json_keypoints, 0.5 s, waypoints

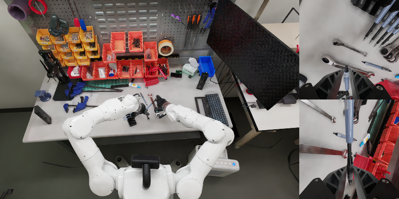R 599 -38 104, 68 46 -58, 36 48 80, 11. L 502 44 106, 36 -28 -89, 62 79 0, 10. Camera -103 -26 1216, 53 3 -85, 6 -100 0
{"right": {"points": [517.3, -92.9, 173.6, 592.8, -45.8, 91.7, 604.2, -30.7, 116.8]}, "left": {"points": [458.1, 77.7, 212.0, 511.1, 55.6, 105.6, 492.4, 31.7, 105.5]}}

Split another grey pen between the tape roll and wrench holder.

{"right": {"points": [544.0, -138.6, 180.0, 618.3, -92.9, 96.9, 624.7, -81.0, 111.6]}, "left": {"points": [455.4, 87.4, 212.1, 503.7, 59.0, 105.5, 490.8, 43.8, 105.6]}}
